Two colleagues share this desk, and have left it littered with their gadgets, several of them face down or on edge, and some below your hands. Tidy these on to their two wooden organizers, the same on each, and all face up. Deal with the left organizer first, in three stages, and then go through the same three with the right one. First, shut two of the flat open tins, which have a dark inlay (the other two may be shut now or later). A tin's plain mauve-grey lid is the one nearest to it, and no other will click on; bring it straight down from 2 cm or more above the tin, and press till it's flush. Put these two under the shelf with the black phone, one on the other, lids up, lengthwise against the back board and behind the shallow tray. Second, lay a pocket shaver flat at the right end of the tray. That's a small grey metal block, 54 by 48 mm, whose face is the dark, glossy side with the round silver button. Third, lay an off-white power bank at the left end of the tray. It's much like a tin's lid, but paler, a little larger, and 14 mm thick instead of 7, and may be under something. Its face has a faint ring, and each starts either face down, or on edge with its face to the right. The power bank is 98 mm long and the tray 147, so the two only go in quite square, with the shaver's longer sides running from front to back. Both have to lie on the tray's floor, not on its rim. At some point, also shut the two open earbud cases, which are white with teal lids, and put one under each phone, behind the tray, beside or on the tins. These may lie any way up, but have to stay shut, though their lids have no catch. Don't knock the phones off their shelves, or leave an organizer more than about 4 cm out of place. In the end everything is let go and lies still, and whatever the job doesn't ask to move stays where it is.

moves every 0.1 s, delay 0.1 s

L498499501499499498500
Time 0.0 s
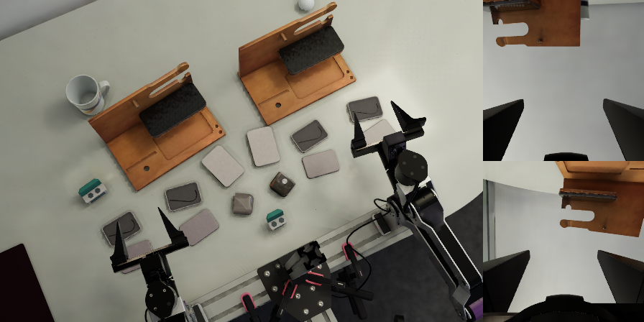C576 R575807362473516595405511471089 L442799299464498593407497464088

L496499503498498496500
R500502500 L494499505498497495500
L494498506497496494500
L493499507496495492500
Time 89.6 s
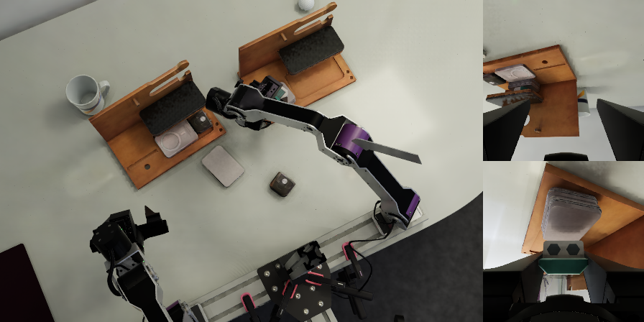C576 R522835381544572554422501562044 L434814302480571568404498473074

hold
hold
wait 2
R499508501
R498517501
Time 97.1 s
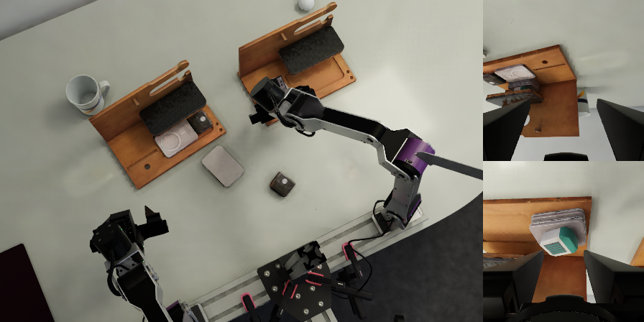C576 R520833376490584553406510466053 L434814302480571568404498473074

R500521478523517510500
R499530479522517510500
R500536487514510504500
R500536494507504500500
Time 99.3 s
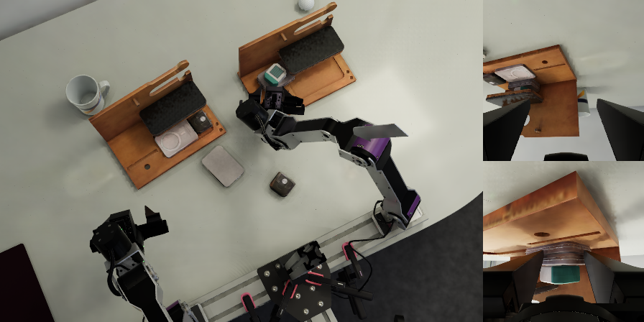C576 R519847392505557582400498507053 L434814302480571568404498473074

R520503521499503499500
R521502518
R523501515
R526501513
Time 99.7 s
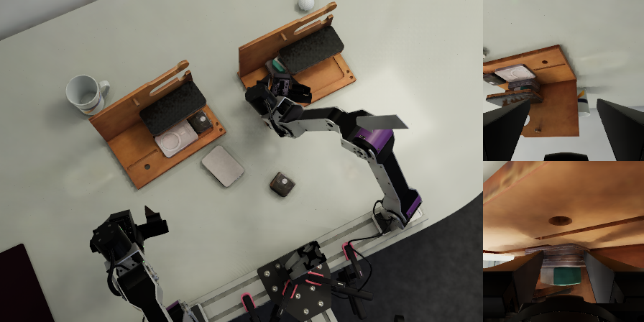C576 R525848400507557582400499509053 L434814302480571568404498473074

R524500512
R520500511
R515500509
R513500509
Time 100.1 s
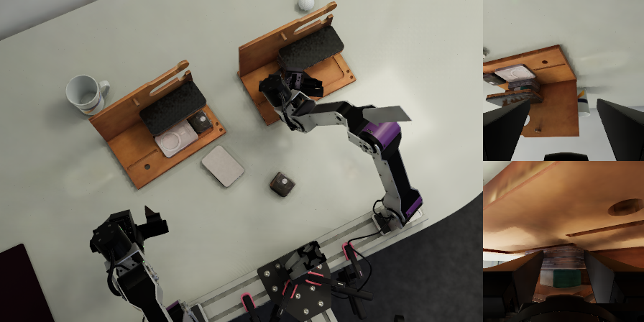C576 R533849404508557581400500510053 L434814302480571568404498473074

R509499506
R505499504
R502499501
hold
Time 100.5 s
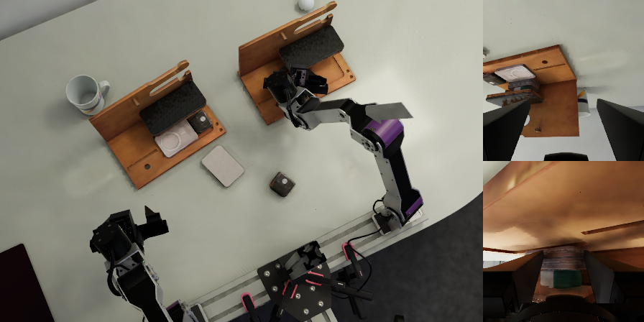C576 R535849405508558581401500510053 L434814302480571568404498473074

hold
R501496488
R501494475
R501481460
R500471451
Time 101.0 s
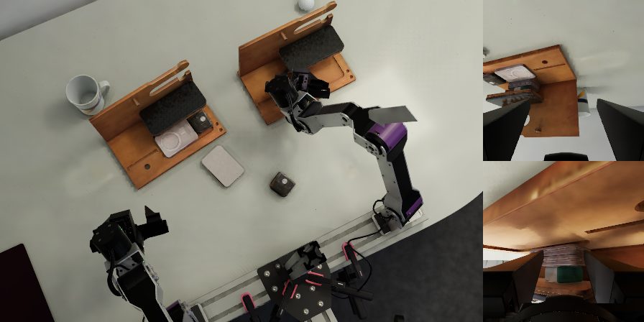C576 R537847400509558581401500511053 L434814302480571568404498473074

R497461449499494499504
R494459448497489499500
R493465445494482498510
R491472442491476498508
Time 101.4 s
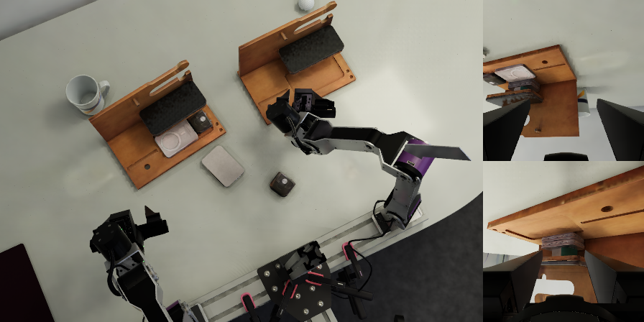C576 R536835381503561579400503502058 L434814302480571568404498473074

R492482437489473497500
R492489434489472496500
R492495433489471496500
R492498432488470496500
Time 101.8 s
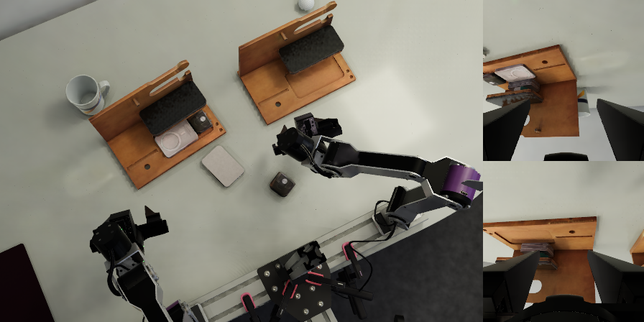C576 R533830357481573565406506465064 L434814302480571568404498473074

R493505433488471496500
R494512435489472496500
R496521444491476495500
R498526453492480495500
